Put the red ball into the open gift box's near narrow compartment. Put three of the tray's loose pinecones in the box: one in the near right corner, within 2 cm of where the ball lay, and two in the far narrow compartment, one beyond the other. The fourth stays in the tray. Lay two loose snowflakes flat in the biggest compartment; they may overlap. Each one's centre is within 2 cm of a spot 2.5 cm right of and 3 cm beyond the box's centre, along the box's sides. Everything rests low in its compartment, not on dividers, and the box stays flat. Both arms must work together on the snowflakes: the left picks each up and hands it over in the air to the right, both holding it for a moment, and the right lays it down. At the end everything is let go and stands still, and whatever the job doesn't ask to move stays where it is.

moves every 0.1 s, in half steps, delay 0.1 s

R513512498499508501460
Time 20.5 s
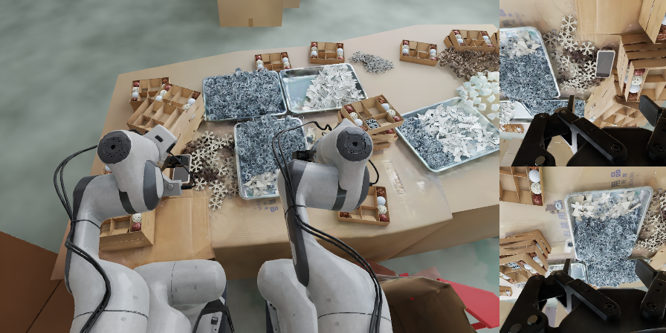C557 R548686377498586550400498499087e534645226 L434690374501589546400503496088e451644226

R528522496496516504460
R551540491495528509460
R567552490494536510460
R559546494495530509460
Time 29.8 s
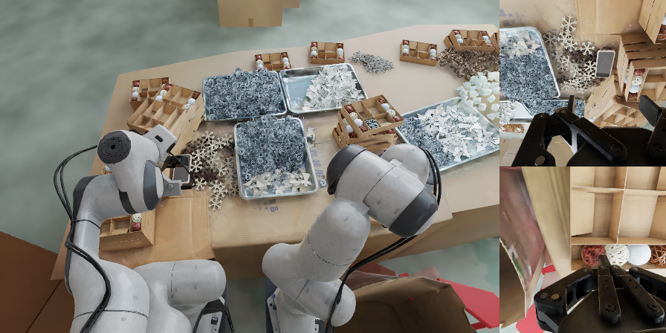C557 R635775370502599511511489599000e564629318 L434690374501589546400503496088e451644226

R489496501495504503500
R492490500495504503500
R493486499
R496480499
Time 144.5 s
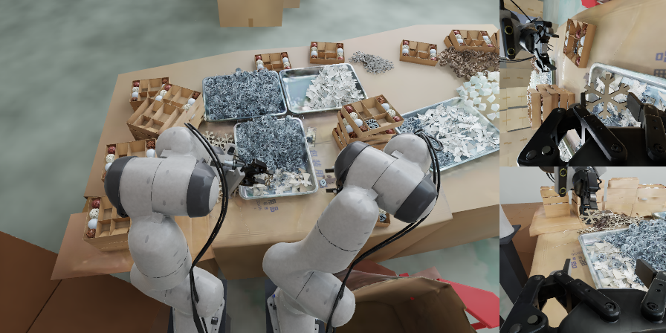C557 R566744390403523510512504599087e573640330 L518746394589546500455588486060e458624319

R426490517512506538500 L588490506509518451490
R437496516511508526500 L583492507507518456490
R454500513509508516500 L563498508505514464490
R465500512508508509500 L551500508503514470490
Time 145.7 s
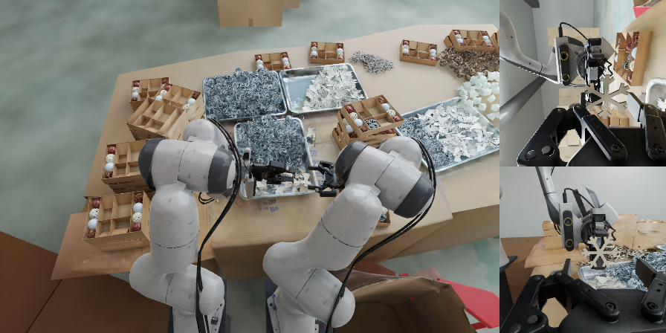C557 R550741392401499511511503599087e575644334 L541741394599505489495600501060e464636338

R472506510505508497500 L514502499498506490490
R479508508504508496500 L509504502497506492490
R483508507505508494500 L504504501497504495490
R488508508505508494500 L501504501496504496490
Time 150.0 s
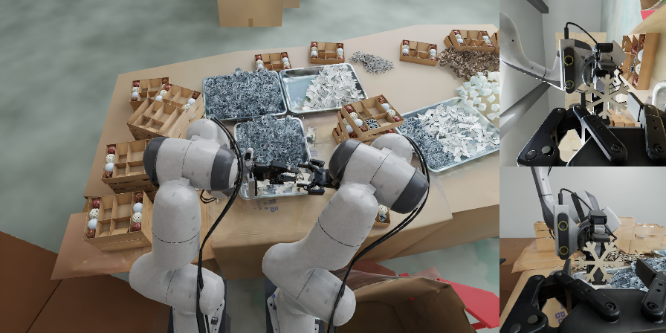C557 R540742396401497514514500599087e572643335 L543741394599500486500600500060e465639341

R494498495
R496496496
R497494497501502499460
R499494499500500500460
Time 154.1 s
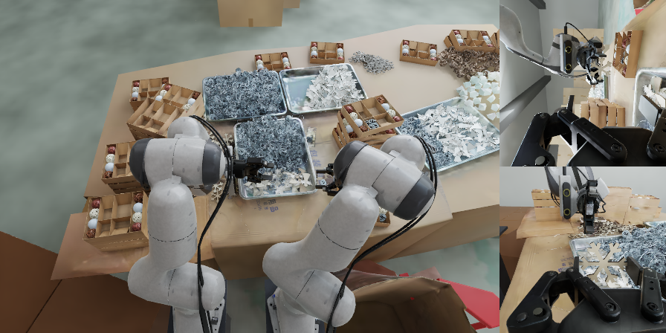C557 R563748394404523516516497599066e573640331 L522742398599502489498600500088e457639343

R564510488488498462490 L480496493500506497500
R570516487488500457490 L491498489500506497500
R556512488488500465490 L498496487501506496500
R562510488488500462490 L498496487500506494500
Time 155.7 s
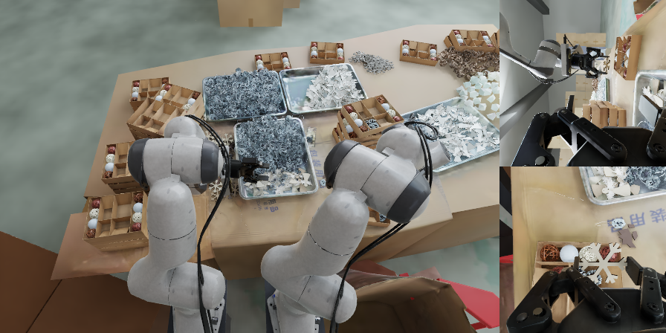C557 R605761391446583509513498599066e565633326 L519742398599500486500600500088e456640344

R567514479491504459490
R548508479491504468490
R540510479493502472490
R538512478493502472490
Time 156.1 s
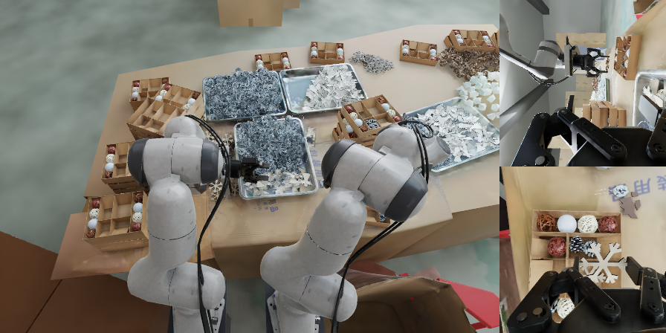C557 R616764391461592507513498599066e564633327 L519742398599500486500600500088e456640344

R528510477495502479490
R517514478495504485490
R510520480495504488490
R506526481495504490490
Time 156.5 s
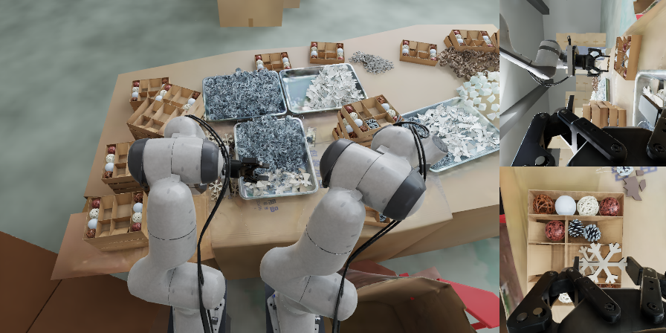C557 R621766390471595506513498599066e563633328 L519742398599500486500600500088e456640344

R502530483495502493490
R501532484496502496490
R499532486494502497490
R498528487
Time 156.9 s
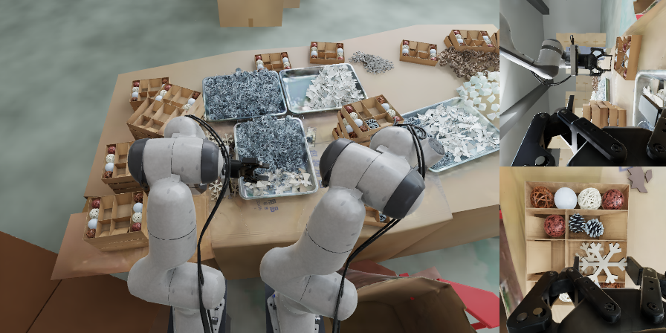C557 R622770389473596505514499599066e563634329 L519742398599500486500600500088e456640344

R498526490
R498524493
R497524495
R497520497
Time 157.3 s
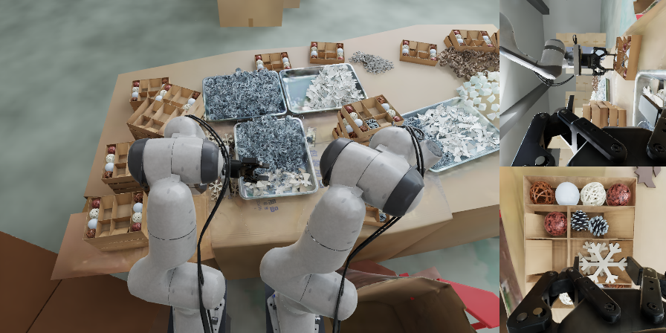C557 R622773388474596504514500599066e564635330 L519742398599500486500600500088e456640344

R496514499
R496510499
R496506499
R497504500
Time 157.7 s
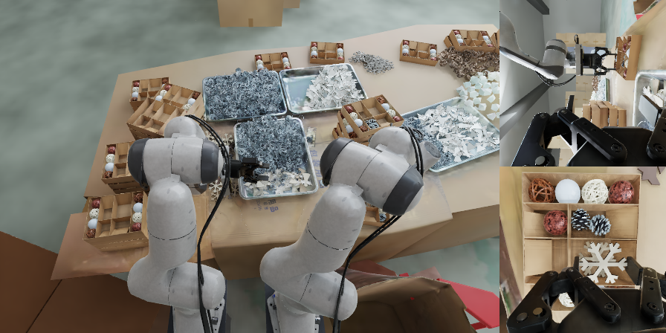C557 R622775388474597503514501599066e564636331 L519742398599500486500600500088e456640344

R496504499
R496504499
R497502497
R497502497
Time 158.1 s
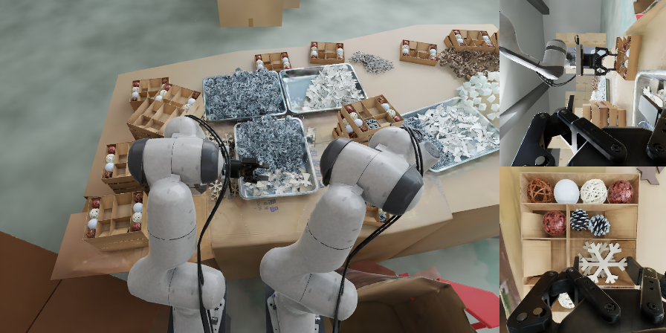C557 R622775388474597503514500599066e564636331 L519742397599500486500600499088e456640344

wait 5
R500500500
R500504500
R501506501
R503510500
R503512500
R504516501
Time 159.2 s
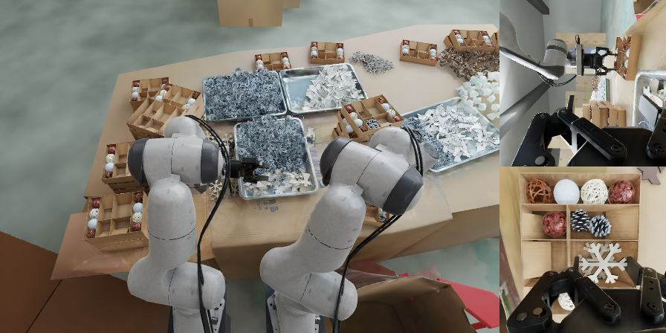C557 R622776388474597504515500599066e564636331 L519742397599500486500600499088e456640344

R506516500
R506514500
R505514497
R505512497
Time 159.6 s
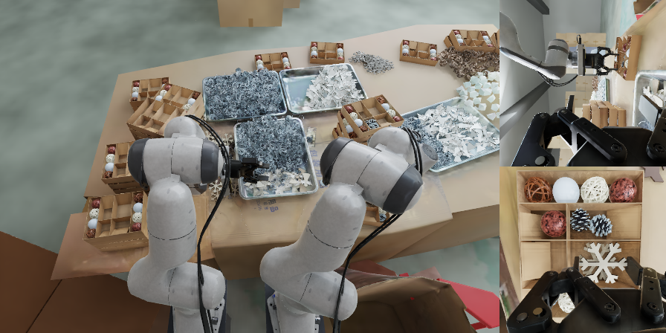C557 R622777388474597503515501599066e565637332 L519742397599500486500600499088e456640344

R507510498
R506506500
R506504500
R506504500
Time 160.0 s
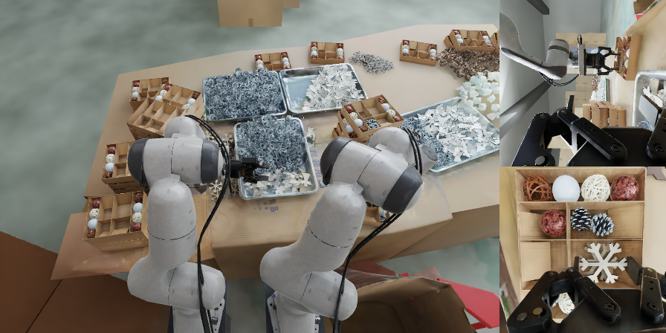C557 R622778388474597503515501599066e565637332 L519742397599500486500600500088e456640344

R506504500
R506504500
R506504500
R504502501
R503500503
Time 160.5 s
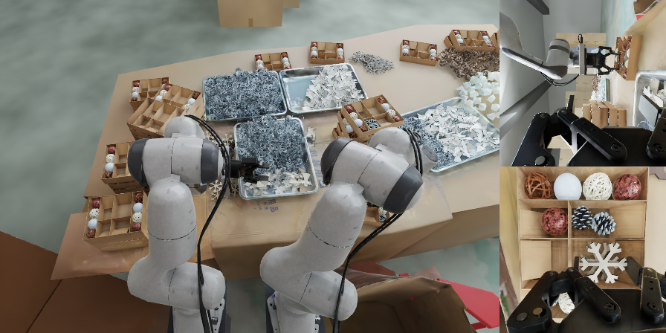C557 R622779387474597503514500599066e565637332 L519741397599500486500600500088e456640344

R502498504
R502498504
hold
hold
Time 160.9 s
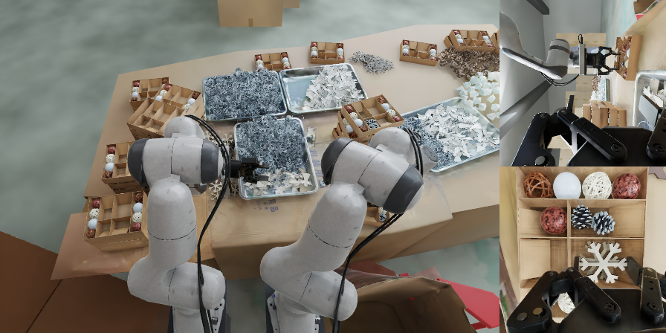C557 R623779388474597504514500599066e566637332 L519741397599500486500600500088e456640344

hold
hold
R500500500500500500514
R500500500500500500505
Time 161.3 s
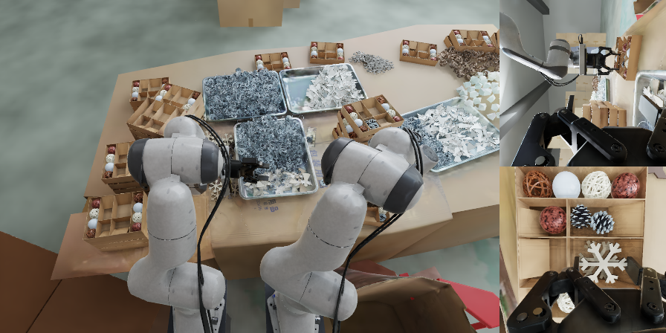C557 R623779388474597504514500599066e566637333 L519741397599500486500600500088e456640344

R500500500500500500505
hold
hold
hold
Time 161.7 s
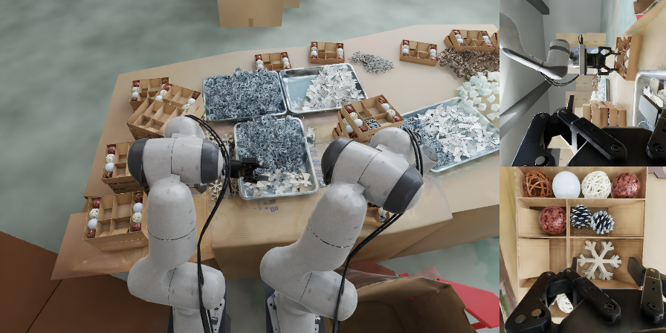C557 R623779388474597504514500599071e566637332 L519741397599500486500600500088e456640344

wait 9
R497494497
R496488496
R497480495
R497472495
R496458496
R495446493
R495422490
R497402489
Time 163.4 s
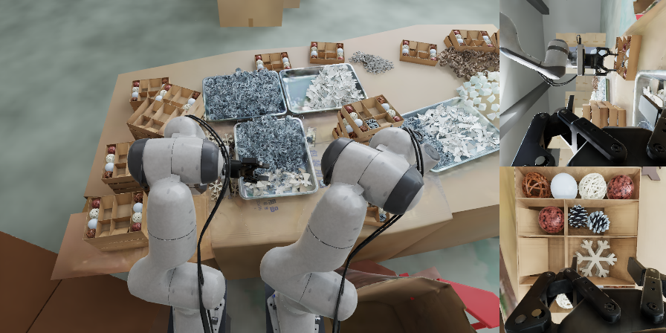C557 R623776389475597505514499599071e565636331 L519742397599500486500600500088e456640344

R506390481494500489517
R514388472493502478517
R518400462491504468514
R517414454492504464505
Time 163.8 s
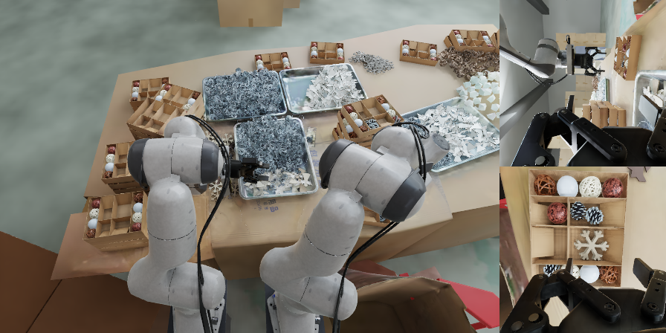C557 R628762388481598504513499599085e561631325 L519742397599500486500600500088e456640344

R512438454492504466500
R505454459496504472500
R494472471498504482500
R489484479499504489500
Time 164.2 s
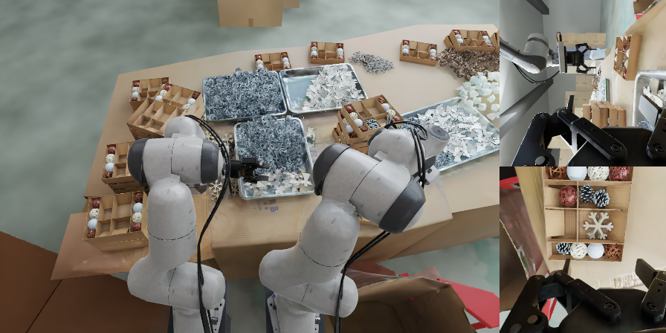C557 R633753384496600500513500599087e557626318 L519742397599500486500600500088e456640344

R486492485500502494500
R488494487
R489494488
R488492489
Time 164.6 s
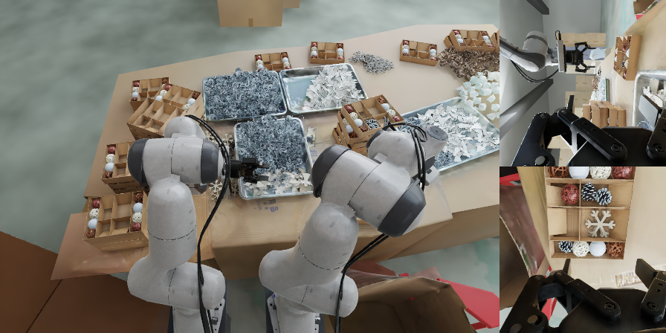C557 R633752383498600500513500599087e556625316 L519742397599500486500600500088e456640344

R488492492
R490492494
R493494496
R498498496
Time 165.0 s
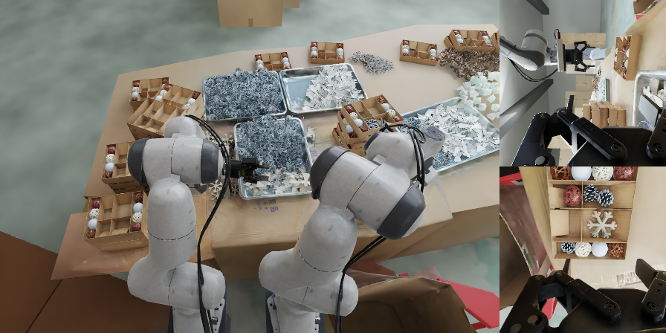C557 R631752382499600500514500599087e555624315 L519742397599500486500600500088e456640344

hold
R503502500
R503502503
R503502503
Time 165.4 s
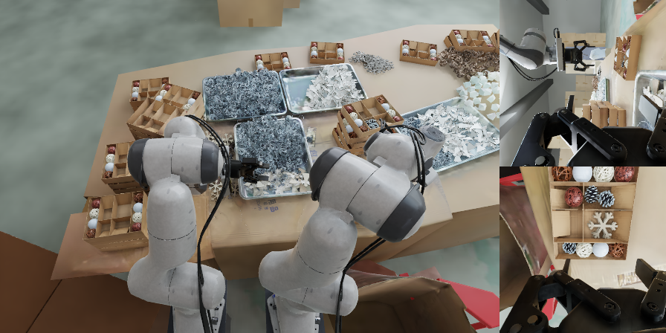C557 R631751381500600500514500599087e554623314 L519742397599500486500600500088e456640344

R503502503
R503502503
R503502503
R503502503
R503502503
R503502503
R503502503
R503502503
R503502503
R503502503
R503502503
R503502503
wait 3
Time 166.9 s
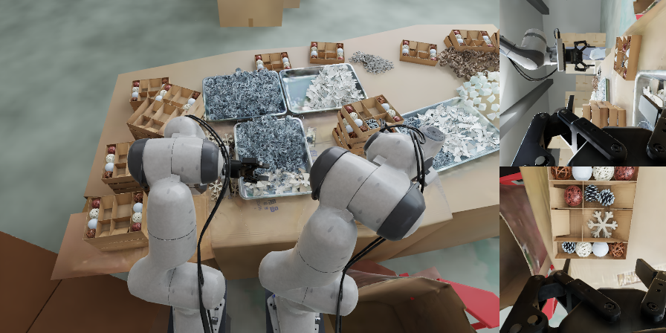C557 R631752381500600500514500599087e554624315 L519742397599500486500600500088e456640344

hold
hold
hold
hold
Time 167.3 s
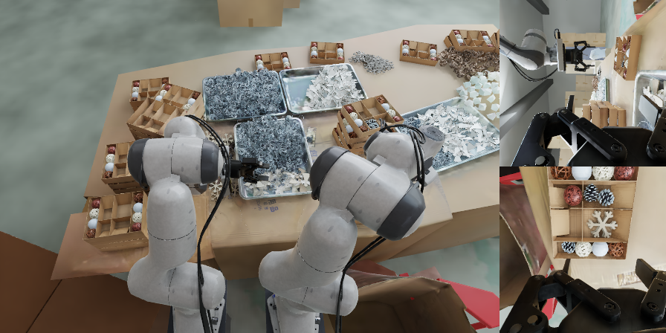C557 R631752381500600500514500599087e554624315 L519742397599500486500600500088e456640344

hold
hold
hold
hold
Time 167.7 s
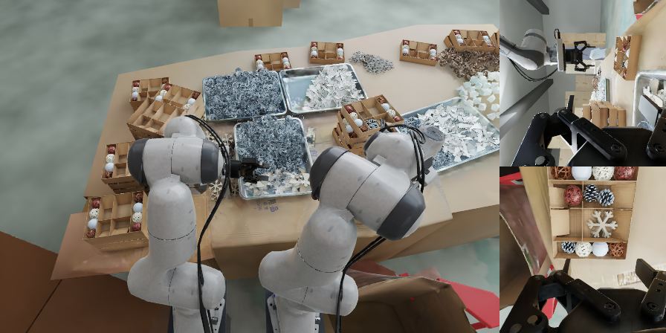C557 R631752381500600500514500599087e554624315 L519742397599500486500600500088e456640344

hold
hold
hold
hold
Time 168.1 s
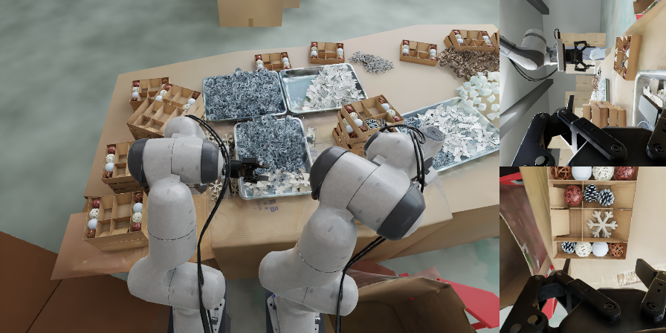C557 R631752381500600500514500599087e554624315 L519742397599500486500600500088e456640344

done
